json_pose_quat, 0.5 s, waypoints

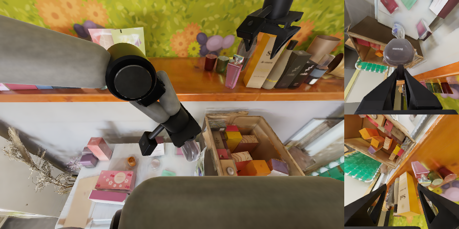R 467 -205 524, 10 -18 -98, 82 57 -2, 73. L 272 6 369, 18 -46 -87, 91 41 -3, 17. Base. Camera 63 60 671, 69 0 -72, 0 -100 0
{"right": {"position": [0.467, -0.205, 0.524], "rotation": [0.084, 0.459, 0.883, -0.057], "gripper": 0.073}, "left": {"position": [0.272, 0.006, 0.369], "rotation": [0.207, 0.524, 0.813, -0.150], "gripper": 0.017}, "base": [0.000, 0.000, 0.000]}

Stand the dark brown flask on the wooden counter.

{"right": {"position": [0.392, -0.252, 0.445], "rotation": [0.092, 0.592, 0.797, -0.079]}, "left": {"position": [0.357, 0.031, 0.441], "rotation": [0.235, 0.378, 0.889, -0.109], "gripper": 0.002}}
